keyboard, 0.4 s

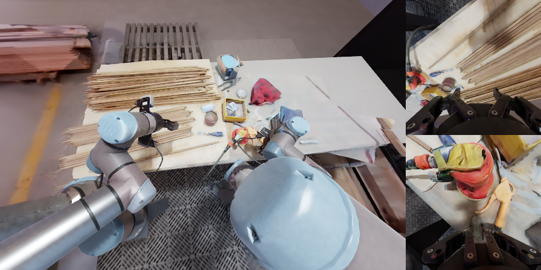R 380 726 217, 0 100 -1, 65 1 76, 22. L -134 554 299, 19 82 53, -94 -1 35, 87. Camera 751, 6 92 38, 100 -6 0

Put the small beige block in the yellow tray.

R> a16 r66 w31 q4 x22
